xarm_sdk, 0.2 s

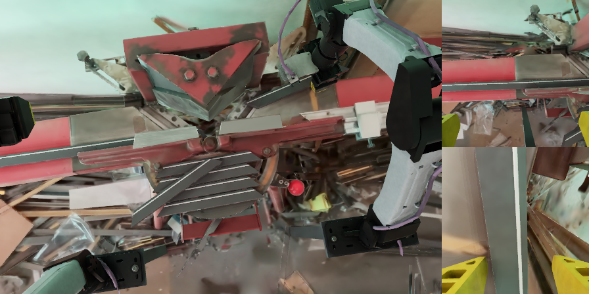R 398 -253 25, 0 8 -100, 97 25 2, 51. L 272 353 326, 48 0 -87, -1 -100 -1, 94. Camera 58 24 824, 23 -3 -97, -14 -99 0
right.set_servo_cartesian([398.1, -253.0, 25.2, 178.9, -4.5, 104.6])
right.set_gripper_position(458)
left.set_servo_cartesian([272.0, 352.8, 325.7, -179.6, -29.0, -0.8])
left.set_gripper_position(850)

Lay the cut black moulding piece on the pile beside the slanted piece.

right.set_servo_cartesian([390.4, -249.3, 16.3, 180.4, -4.9, 105.4])
right.set_gripper_position(453)
